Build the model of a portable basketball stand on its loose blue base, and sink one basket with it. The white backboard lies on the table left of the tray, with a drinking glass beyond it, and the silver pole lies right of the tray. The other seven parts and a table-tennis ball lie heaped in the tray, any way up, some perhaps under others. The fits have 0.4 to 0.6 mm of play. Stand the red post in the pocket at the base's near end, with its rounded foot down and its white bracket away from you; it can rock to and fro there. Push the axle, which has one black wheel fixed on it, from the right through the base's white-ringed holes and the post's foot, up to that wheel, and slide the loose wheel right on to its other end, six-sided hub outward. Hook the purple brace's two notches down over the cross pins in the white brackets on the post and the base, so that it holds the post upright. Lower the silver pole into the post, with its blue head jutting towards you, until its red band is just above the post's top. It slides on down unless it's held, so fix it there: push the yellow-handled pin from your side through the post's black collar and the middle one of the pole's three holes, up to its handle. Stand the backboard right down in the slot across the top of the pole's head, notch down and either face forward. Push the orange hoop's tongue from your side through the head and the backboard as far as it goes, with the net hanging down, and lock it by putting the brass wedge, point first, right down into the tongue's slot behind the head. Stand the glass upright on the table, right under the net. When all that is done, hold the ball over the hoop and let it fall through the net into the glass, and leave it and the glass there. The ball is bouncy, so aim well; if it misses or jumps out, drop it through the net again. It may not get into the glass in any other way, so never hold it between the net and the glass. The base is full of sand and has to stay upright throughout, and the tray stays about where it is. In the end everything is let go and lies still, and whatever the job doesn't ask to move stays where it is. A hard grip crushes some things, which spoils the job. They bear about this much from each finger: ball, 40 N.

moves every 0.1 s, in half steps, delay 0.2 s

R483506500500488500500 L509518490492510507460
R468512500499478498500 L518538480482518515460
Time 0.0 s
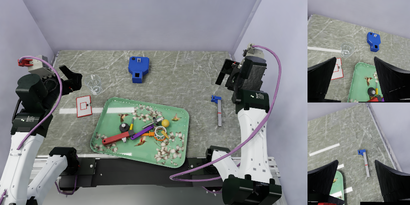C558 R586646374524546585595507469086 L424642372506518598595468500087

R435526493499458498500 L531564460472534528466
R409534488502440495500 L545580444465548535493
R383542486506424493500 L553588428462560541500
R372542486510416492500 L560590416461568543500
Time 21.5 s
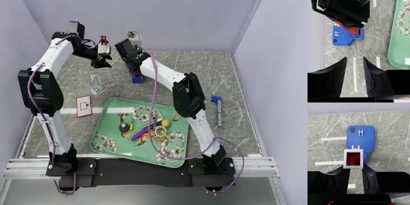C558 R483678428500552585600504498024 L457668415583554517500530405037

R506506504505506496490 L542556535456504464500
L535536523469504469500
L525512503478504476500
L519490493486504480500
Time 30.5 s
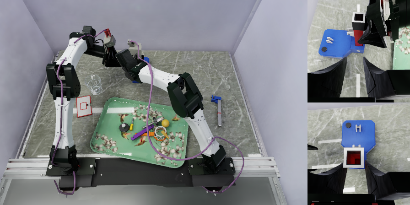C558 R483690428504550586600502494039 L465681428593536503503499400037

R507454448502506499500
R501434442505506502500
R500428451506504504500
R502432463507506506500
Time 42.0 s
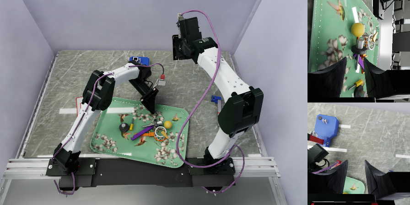C558 R536652414491563577599499512039 L508703365568542439497419441037

L501496497
L501496497
L501496497
L501496497
L501496497
R495512487493488494500 L484500493500500511500
R490526474487476490500 L467504487500502522500
R482548449476456482500 L430504476498502539500
R477570425465438477500 L399498467496504555500
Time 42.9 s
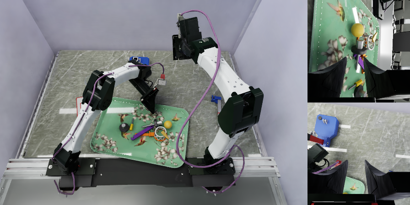C558 R536652414490563577599499514039 L508703365567542439497419441037

R476590400456424474500 L370482465501502562500
R474602384449416475500 L355468471504500565500
R472602374450410481500 L355460486517492554500
R472598369452406487500 L364458504527486541500
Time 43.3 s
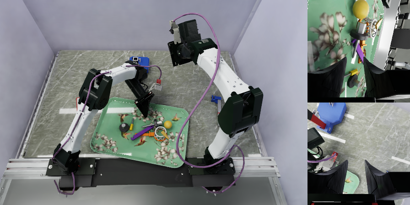C558 R532660406476574562590494542039 L494704359554555437516419443037

R470600368455406496500 L393448518540480514500
R468600369456406502500 L425438534553476492500
R466598369459408512500 L464424534554474464500
R464596370461410520500 L493412531550474442500
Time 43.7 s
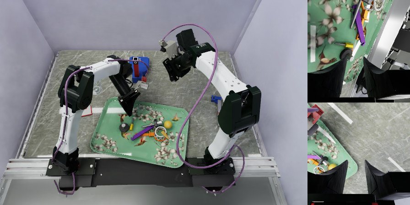C558 R528671393461584538570500572039 L478696359552567447528428437037

R463602366462412528500 L505416528536476434500
R462602365460416535500 L511420528526478430500
R469592366462428539500 L508444527517486444500
R473580371462440541500 L505460519512490459500
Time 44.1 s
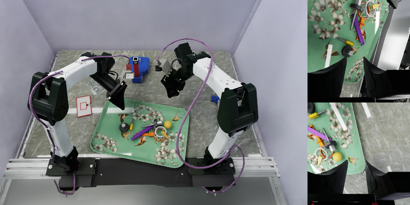C558 R524685378446584507536516592039 L473683362572563471523438425037

R483556391468458534500 L507476512509496473500
R488538410472472526500 L508484503506498483500
R490516435478482520500 L506488500504500488500
R492506452482490515500 L504492500505500491500
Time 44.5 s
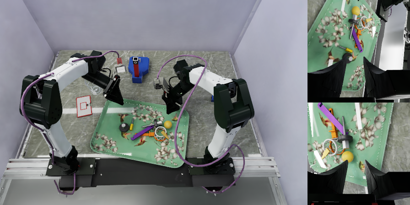C558 R521698364437575481509531595039 L473678364584550478517438424037

R495502459483494511500 L503494501503500492500
R497502460482496509500 L503494501504498494500
R498500462483496507500 L503494501504498494500
R498500462483496507500 L501496502
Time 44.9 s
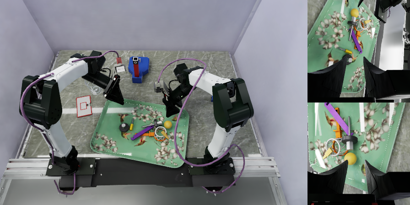C558 R521699362435572477503533594039 L473677364585548478515438423037

R498500468484498504500 L501496502
R500500472486498501500
R501500480489498500500
R501500487493500498500
